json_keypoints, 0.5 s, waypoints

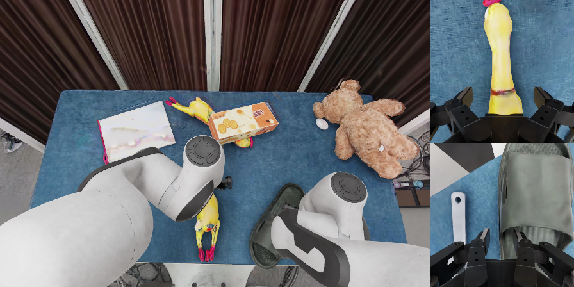R 319 -253 47, -13 2 -99, 45 89 -4, 33. L 413 24 71, 1 0 -100, 1 -100 0, 85. Camera 232 -6 890, 37 1 -93, 5 -100 0
{"right": {"points": [334.1, -256.2, 165.8, 306.8, -277.2, 47.8, 330.7, -229.5, 45.8]}, "left": {"points": [412.3, 24.2, 191.2, 413.6, -27.9, 71.1, 412.6, 76.8, 71.3]}}

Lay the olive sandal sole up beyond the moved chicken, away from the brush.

{"right": {"points": [334.4, -254.9, 163.4, 315.2, -261.7, 44.7, 324.4, -243.6, 43.9]}, "left": {"points": [411.8, 24.8, 251.2, 411.9, -27.7, 131.2, 411.1, 77.3, 131.2]}}
